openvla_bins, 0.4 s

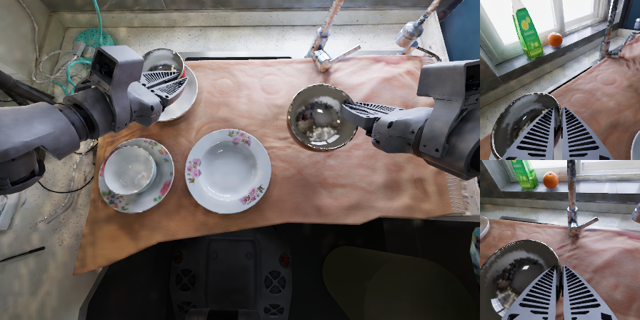R 234 -112 449, -24 -43 87, 96 -22 16, 9. L -139 -187 483, 40 -53 75, 81 59 -1, 12. Camera 516, -2 -24 -97

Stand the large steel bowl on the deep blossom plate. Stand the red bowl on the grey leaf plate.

74 148 123 128 124 112 1 117 135 133 128 128 128 0
